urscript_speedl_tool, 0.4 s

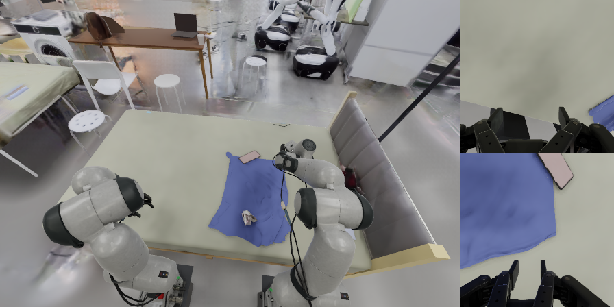R 416 978 727, 2 93 37, 19 -37 91, 35. L -448 1044 406, 47 86 -18, 78 -32 53, 84. Camera 1655, 3 77 63, 100 -3 0

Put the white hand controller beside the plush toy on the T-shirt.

speedl(in_tool([0.000, 0.000, 0.000, 0.00, 0.00, 0.00]), a=5) # right
rq_move(155) # right
speedl(in_tool([-0.034, -0.113, -0.013, -0.03, 0.04, -0.09]), a=5) # left
rq_move(14) # left
